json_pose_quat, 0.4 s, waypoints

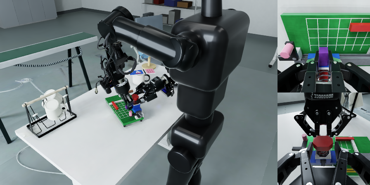R 304 56 103, 42 82 -39, 89 -45 2, 55. L 320 92 69, -10 -24 -97, 90 -44 2, 20. Camera -257 801 704, 50 -69 -52, -81 -59 0
{"right": {"position": [0.304, 0.056, 0.103], "rotation": [0.285, -0.706, -0.442, -0.474], "gripper": 0.055}, "left": {"position": [0.320, 0.092, 0.069], "rotation": [0.076, 0.843, 0.522, -0.108], "gripper": 0.020}}

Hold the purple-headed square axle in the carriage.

{"right": {"position": [0.304, 0.057, 0.104], "rotation": [0.286, -0.706, -0.442, -0.474], "gripper": 0.056}, "left": {"position": [0.323, 0.099, 0.077], "rotation": [0.076, 0.842, 0.522, -0.109], "gripper": 0.019}}
